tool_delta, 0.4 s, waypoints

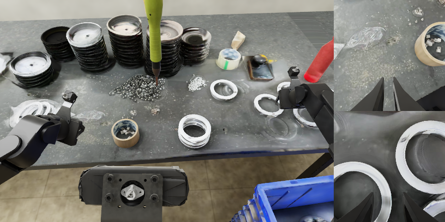R 436 633 558, -3 85 53, 100 0 5, 39. L -265 572 394, 22 79 57, 93 0 -36, 12. Camera 665, 0 78 63, 100 0 0

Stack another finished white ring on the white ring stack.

R498497506500500500468 L500500500500500500501
